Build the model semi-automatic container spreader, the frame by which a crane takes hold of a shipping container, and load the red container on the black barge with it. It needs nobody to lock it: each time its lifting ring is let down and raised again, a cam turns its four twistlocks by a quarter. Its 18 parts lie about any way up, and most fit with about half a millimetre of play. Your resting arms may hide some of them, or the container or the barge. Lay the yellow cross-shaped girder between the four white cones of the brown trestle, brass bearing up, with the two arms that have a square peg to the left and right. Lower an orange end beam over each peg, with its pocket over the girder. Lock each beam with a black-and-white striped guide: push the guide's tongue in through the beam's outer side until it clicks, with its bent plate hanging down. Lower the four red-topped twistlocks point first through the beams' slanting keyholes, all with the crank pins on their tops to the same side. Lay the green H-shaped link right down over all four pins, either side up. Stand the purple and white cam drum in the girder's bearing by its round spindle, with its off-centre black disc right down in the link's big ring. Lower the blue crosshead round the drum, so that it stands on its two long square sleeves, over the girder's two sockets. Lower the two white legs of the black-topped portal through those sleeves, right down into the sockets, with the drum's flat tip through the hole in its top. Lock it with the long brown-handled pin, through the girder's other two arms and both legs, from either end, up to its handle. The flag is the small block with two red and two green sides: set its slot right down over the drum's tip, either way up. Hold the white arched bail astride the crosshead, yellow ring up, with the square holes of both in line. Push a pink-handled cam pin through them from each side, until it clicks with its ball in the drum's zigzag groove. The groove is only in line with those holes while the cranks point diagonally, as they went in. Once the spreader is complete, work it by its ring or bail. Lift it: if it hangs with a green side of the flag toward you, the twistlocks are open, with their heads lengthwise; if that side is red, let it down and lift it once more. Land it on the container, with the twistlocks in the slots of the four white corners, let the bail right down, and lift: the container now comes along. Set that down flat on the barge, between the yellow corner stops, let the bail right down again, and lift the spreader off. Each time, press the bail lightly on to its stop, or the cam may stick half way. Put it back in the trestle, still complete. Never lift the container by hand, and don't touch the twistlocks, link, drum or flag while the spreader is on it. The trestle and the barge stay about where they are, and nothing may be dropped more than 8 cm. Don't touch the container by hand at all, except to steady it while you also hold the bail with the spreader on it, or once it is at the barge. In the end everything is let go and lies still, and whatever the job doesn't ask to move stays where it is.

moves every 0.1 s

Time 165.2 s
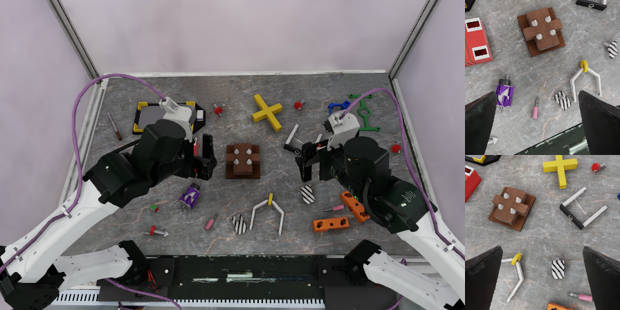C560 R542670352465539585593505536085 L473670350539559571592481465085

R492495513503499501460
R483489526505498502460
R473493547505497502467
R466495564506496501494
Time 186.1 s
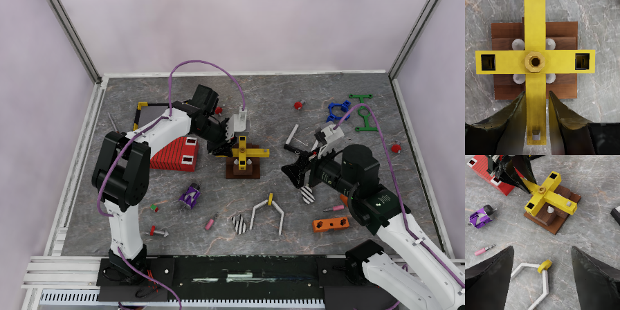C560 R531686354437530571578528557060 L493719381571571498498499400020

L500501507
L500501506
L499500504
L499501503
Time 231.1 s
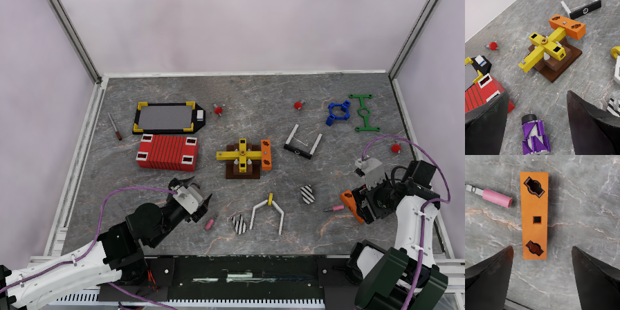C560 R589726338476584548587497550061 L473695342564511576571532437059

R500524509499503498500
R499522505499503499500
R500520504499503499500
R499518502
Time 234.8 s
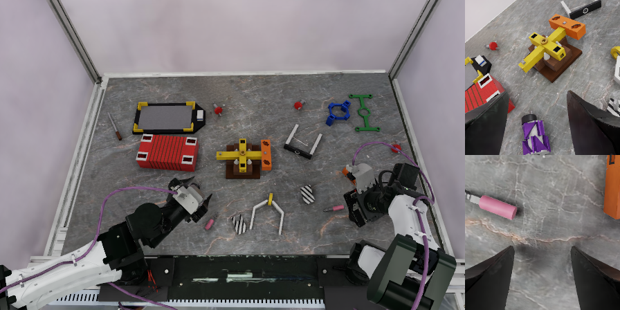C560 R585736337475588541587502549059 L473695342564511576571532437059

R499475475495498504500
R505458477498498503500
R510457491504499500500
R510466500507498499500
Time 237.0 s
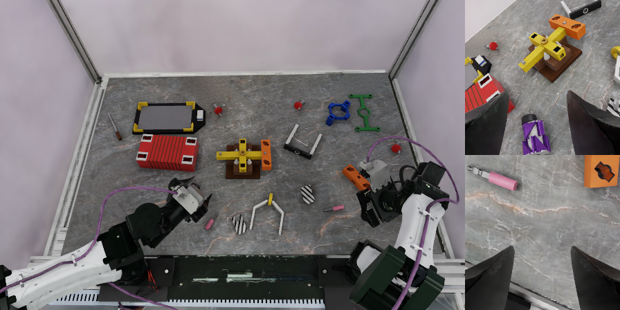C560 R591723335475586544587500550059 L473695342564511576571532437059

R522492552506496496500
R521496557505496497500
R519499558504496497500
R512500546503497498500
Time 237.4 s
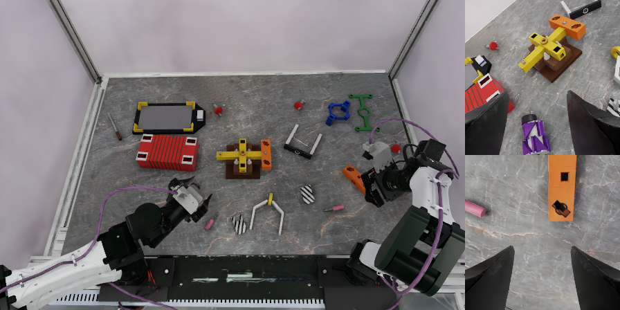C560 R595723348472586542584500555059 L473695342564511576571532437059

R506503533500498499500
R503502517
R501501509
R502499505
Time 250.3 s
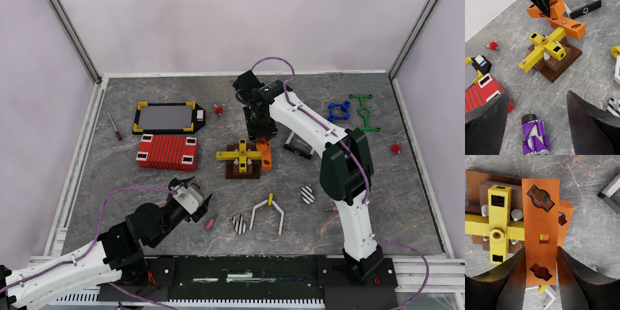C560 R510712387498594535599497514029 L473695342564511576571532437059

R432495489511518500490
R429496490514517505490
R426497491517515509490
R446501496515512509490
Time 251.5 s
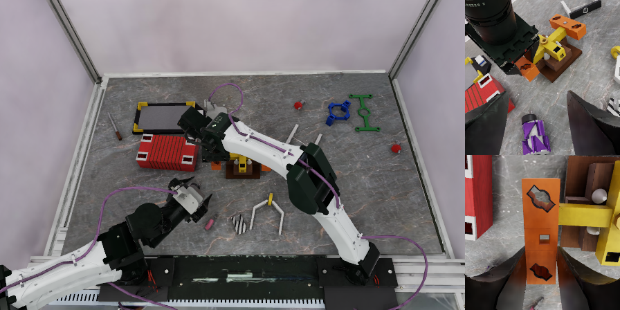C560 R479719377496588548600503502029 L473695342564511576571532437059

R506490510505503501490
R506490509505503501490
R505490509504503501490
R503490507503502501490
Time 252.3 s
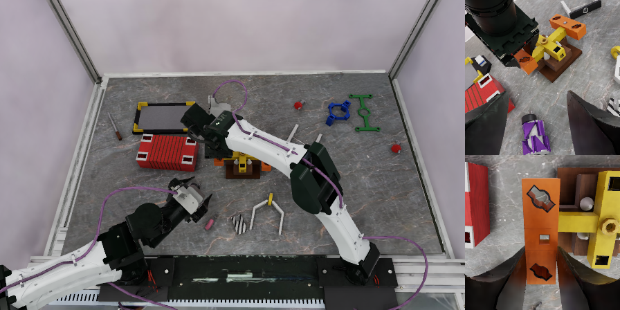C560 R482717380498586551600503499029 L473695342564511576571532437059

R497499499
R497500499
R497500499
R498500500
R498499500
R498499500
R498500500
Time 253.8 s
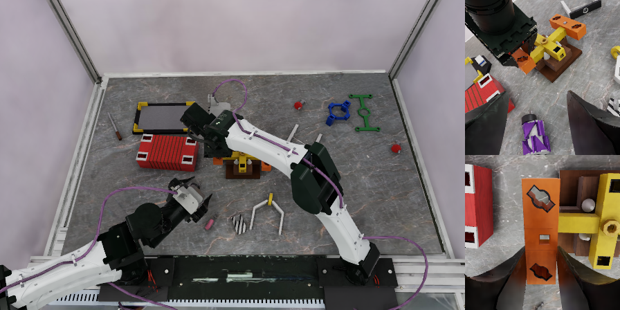C560 R481716380497585552600505499029 L473695342564511576571532437059

R502510500498500498490
R502513500498500497490
R501514500498500497490
R501516500497500497490
R502517500497500497490
R503518499497500496490
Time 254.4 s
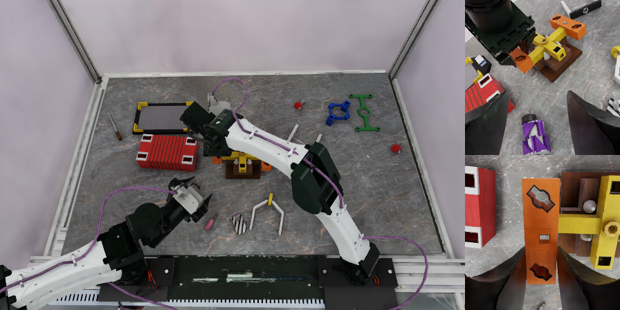C560 R481715380496585553600505499029 L473695342564511576571532437059

R503519499497500496490
R503519499497500496490
R503519499497500496490
R503519499497500496490
R503518499497500496490
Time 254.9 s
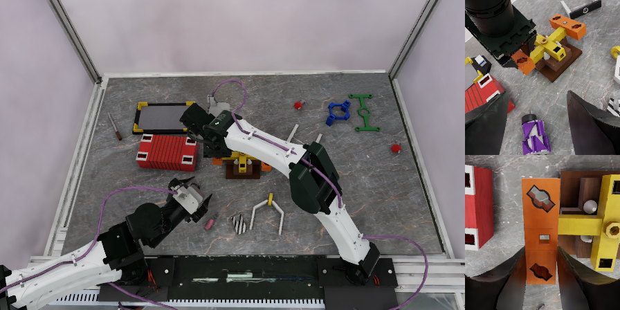C560 R481718380497586551600504499029 L473695342564511576571532437059

R503512499498500497490
R502505499
R502499499
R502498499
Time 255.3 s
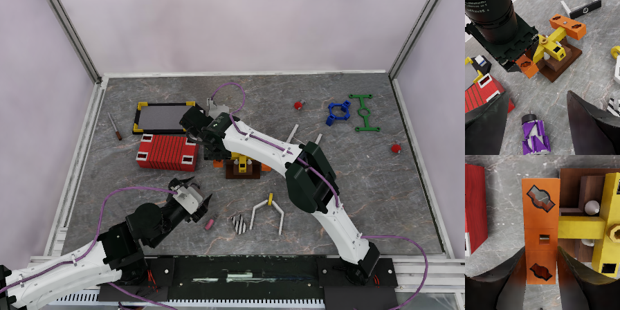C560 R481721380499586550600502499029 L473695342564511576571532437059

R502498499
R502498499
R502498499
R502498499
R502498499
R502498499
R502498499
R502498499
R502499500
R502500500
R503500500
R502499500
R501497501
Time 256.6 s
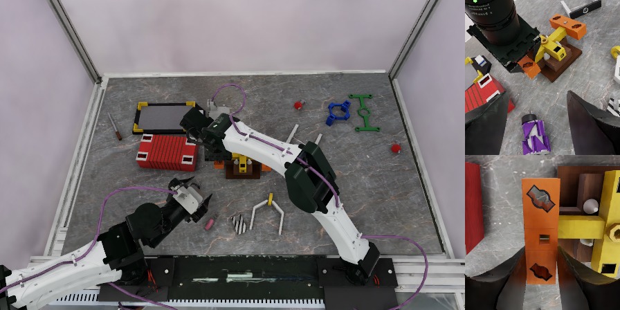C560 R482722380500587550600501499029 L473695342564511576571532437059

R500496501
R500496501
R500496501
R500496501
R500496501
R500497502
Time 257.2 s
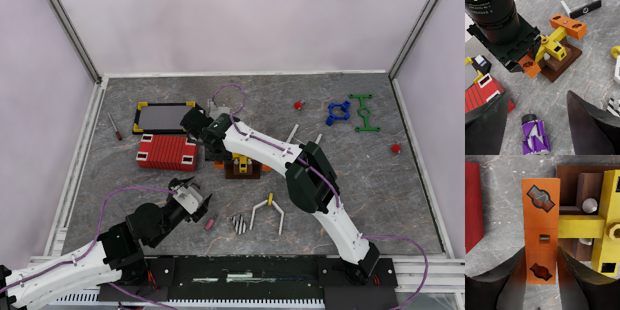C560 R482721380500587550600501499029 L473695342564511576571532437059

R499497502
R499499501
hold
hold
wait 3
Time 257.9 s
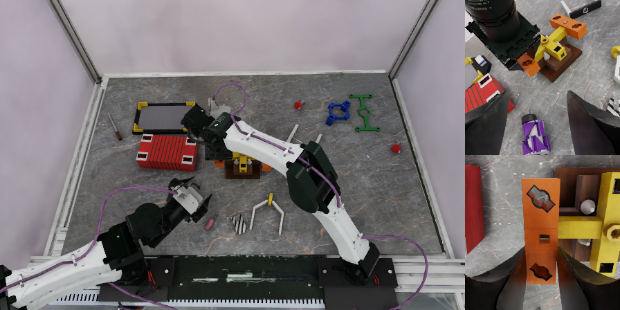C560 R482721380499587550600502498029 L473695342564511576571532437059

R498501498
R497502496499499499490
R497505496
R498506498
R499508498
R499509498498499498490
R499509498
R499509498
R499508498
R499509498
R499508498
R499508498
R499508498
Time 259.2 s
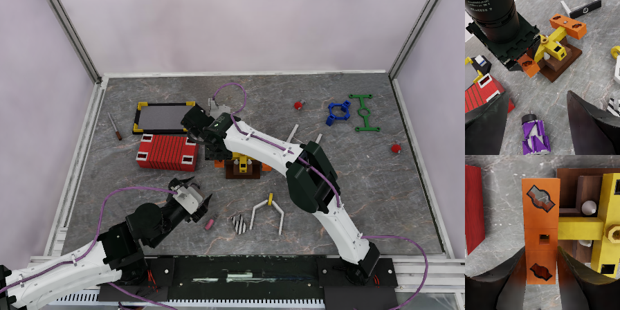C560 R482721380499587550600502499029 L473695342564511576571532437059

R499507498
R500507498
R500504498
R500500498
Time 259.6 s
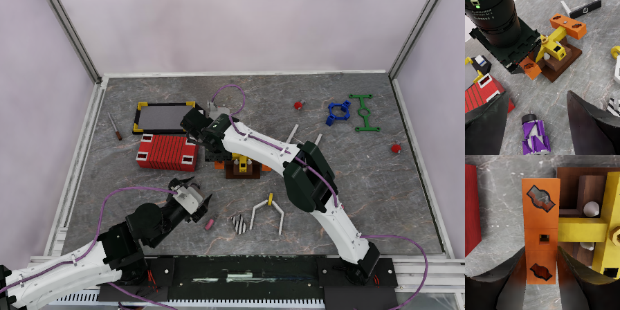C560 R482723380501587549600500499029 L473695342564511576571532437059

R500498498
R500498498
R500498498
R500498499
R500498499
R500498500
R499498500
R500498500
R500498500
R499501501
R499504503
R499505503500500502490
R500508502500500501490
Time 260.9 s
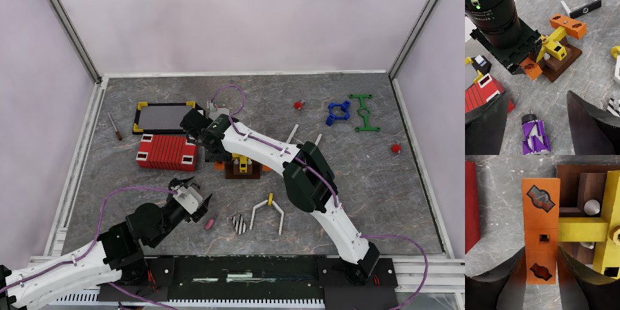C560 R482724380500587548600500500029 L473695342564511576571532437059

R501510502499501500490
R502510502
R502510502
R502510502
R502510502
R502510502
R502510502
R502510501
R501509501
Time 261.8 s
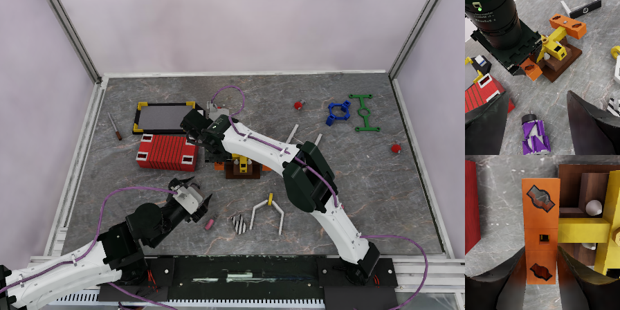C560 R482724380500588548600500500029 L473695342564511576571532437059

R501508500
R501505500
R500503500
hold
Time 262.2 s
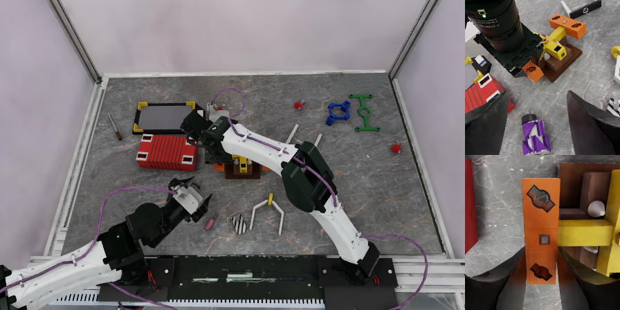C560 R482726379500588548600500500029 L473695342564511576571532437059

hold
hold
R500500500500500500533
R500500500499500500533
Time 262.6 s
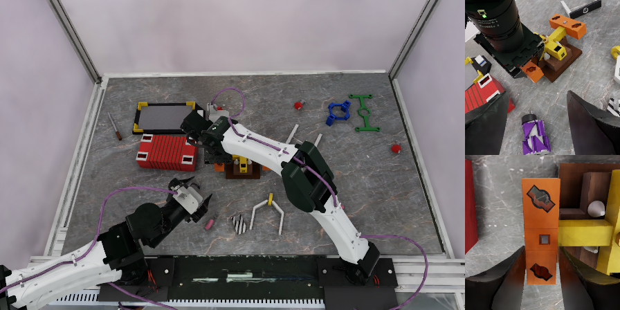C560 R482726379500588548600500500046 L473695342564511576571532437059

R503501497498500499528
R506501495498500497500
R506494491498500497500
R507488487498500496500
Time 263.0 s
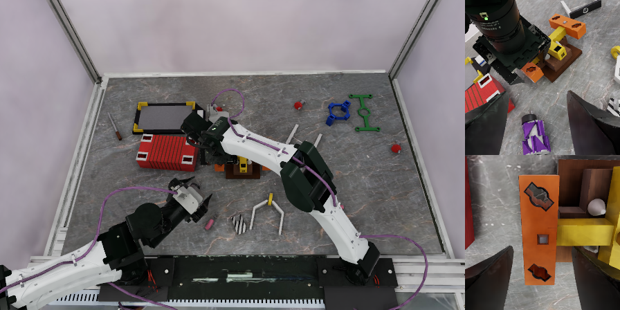C560 R482727379502589546600498500061 L473695342564511576571532437059

R507479481497500496500
R508468477498500497500
R513451473497497497500
R520436470497494498500
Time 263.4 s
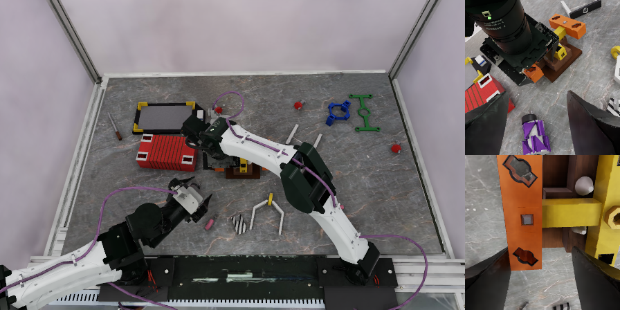C560 R486726373508591541600492500061 L473695342564511576571532437059

R535436484496489500491
R549443499496486502491
R568463502493483500493
R587484504490483495500
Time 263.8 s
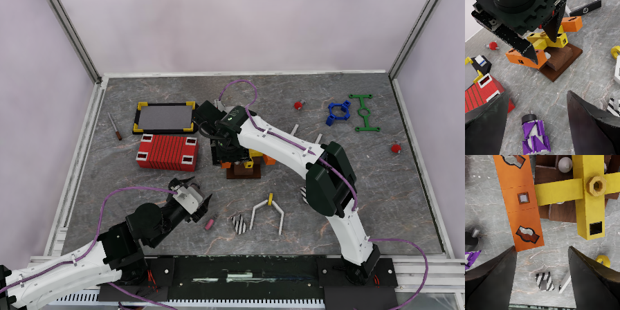C560 R491713370496593537599500511053 L473695342564511576571532437059

R601500498488483489500
R605507494488482487500
R603511491490483489500
R597511489491483492500
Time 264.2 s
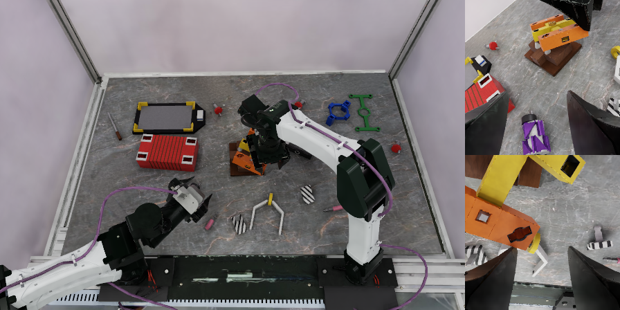C560 R524717365501599516597495525053 L473695342564511576571532437059

R578507482493483498500
R559502473494482504500
R541498471495484506500
R531497472495488505500
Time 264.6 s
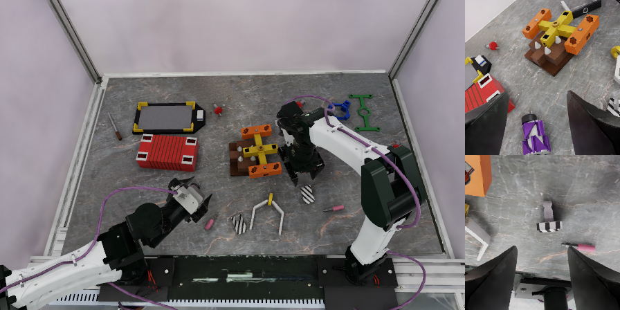C560 R546720357502600505594497534053 L473695342564511576571532437059

R517495484498492504500
R508495491499494503500
R501494495501495503500
R500493497501496503500
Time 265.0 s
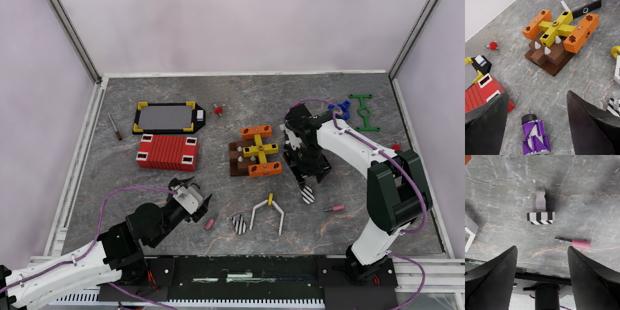C560 R549721354500600503593499537053 L473695342564511576571532437059

R500493497501497502500
R500493497502497502500
R501493497502498502500
R501495497
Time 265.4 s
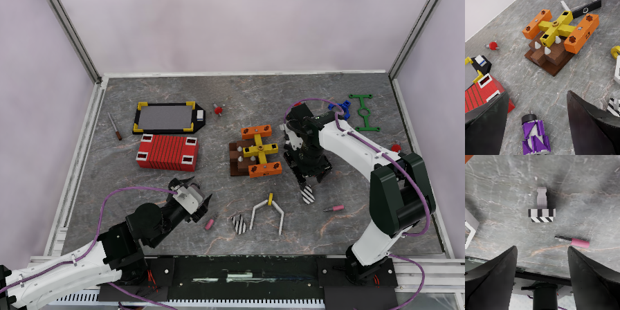C560 R549720354499600504592499539053 L473695342564511576571532437059

R501498499
hold
R501502499
R500502499
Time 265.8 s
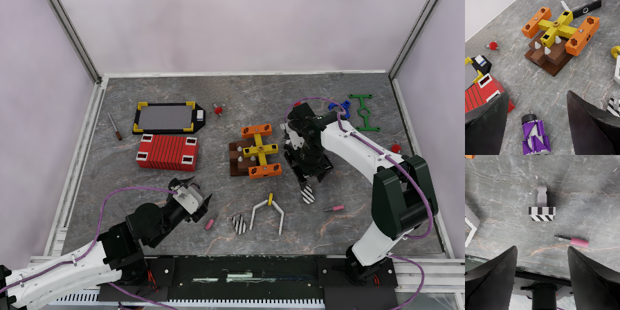C560 R549719354497600506592500540053 L473695342564511576571532437059

R500502499
R500502499
R500502499
R500502499
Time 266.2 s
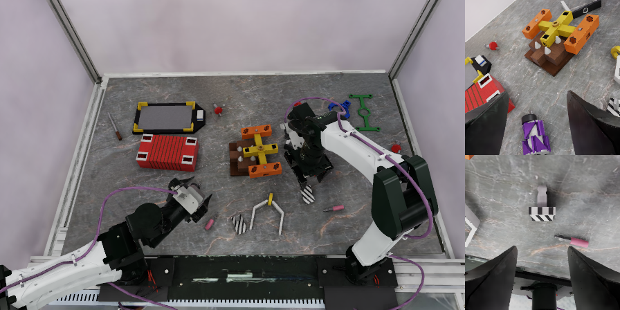C560 R549719354497600506592500540053 L473695342564511576571532437059

R500502499
R500502499
R500502499
hold
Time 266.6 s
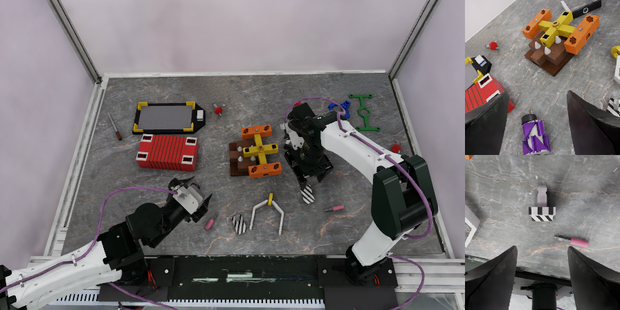C560 R549719354498600505592500540053 L473695342564511576571532437059

hold
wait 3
R498506506502500501500
R496513512505500502500
R495519513505500502500
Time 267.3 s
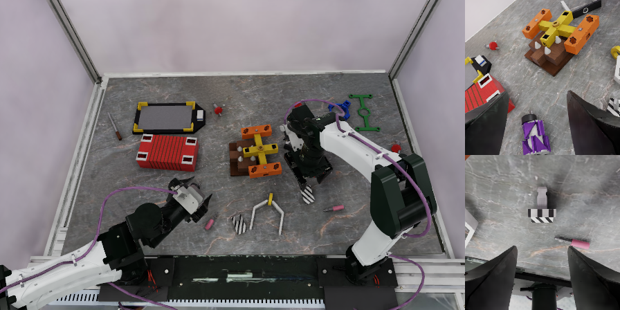C560 R549721353498600504592500540053 L473695342564511576571532437059

R494522514505501502500
R494522514505501502500
R495520513505501502500
R496517512505501502500
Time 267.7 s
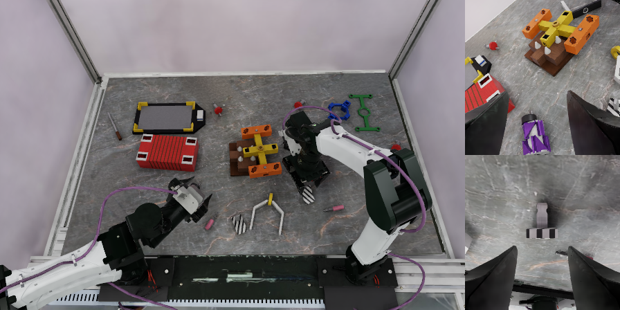C560 R549728354498600504592500540053 L473695342564511576571532437059

R496513511504501502500
R496511510504501502500
R497509509503501501500
R499507505
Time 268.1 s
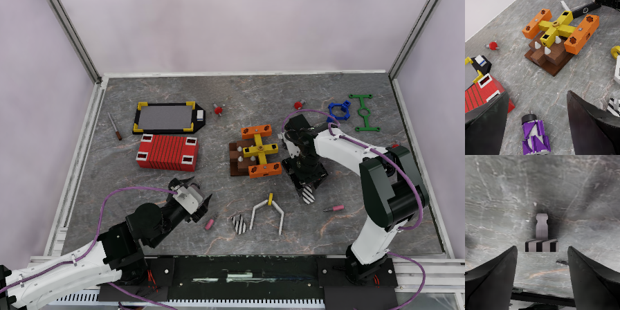C560 R548732354498600504592500540053 L473695342564511576571532437059

R500505503501501500500
R501504500500501500500
R500502502
R500501503
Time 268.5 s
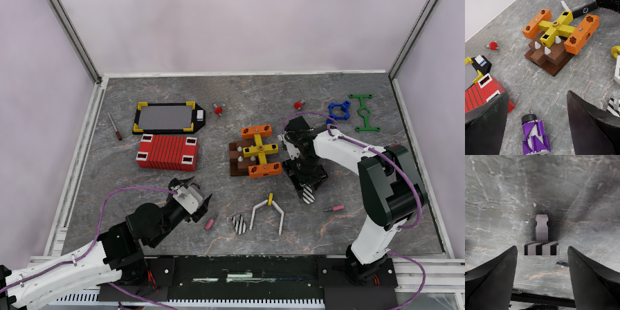C560 R549733354499600503592500540053 L473695342564511576571532437059

R499501503
R499500503
R499500503
R499500503
R499500503
R499500503
R499500503
R500500503
R500500502
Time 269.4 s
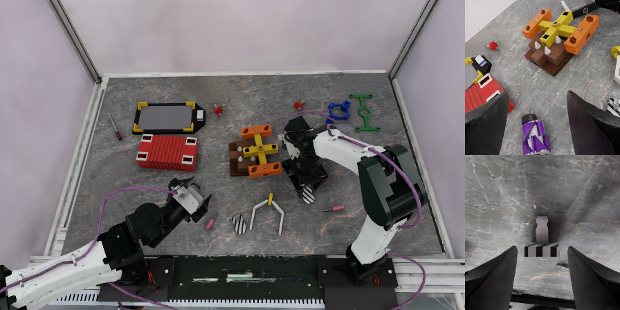C560 R549733354498600504592500539053 L473695342564511576571532437059

hold
hold
R500500500500500500466
R500500500500500500466
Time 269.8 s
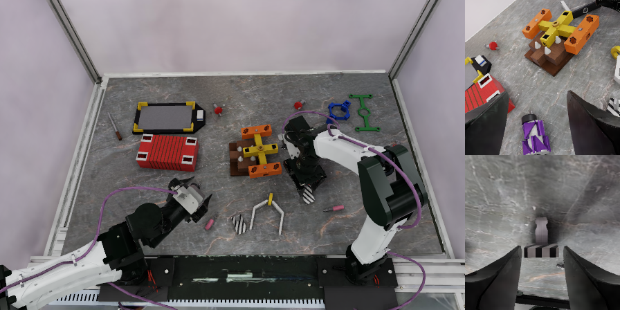C560 R549733354498600504592500539038 L473695342564511576571532437059

R500500500500500500475
R500500500500499500487
R500500500500500500487
R500500500500499500487
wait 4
R502491493497498499490
R504481486493496499490
R499469492493488504490
